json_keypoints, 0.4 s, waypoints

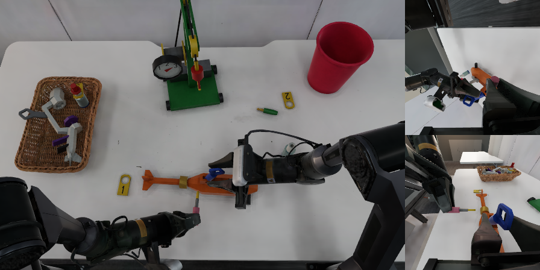R 237 -43 107, 9 90 -43, 100 -10 1, 39. L 131 10 96, 28 -76 -59, 8 63 -77, 14. Camera -8 -24 853, 43 1 -90, -1 -100 -2
{"right": {"points": [226.1, -150.7, 158.5, 207.6, -40.0, 106.8, 266.1, -45.7, 107.2]}, "left": {"points": [97.7, 100.5, 166.3, 132.5, 20.4, 82.2, 129.9, -1.3, 108.9]}}

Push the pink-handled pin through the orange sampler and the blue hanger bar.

{"right": {"points": [226.1, -150.7, 158.2, 226.8, -41.9, 106.6, 246.7, -43.8, 106.8]}, "left": {"points": [97.6, 100.4, 166.0, 132.0, 15.8, 87.5, 130.5, 3.2, 103.0]}}
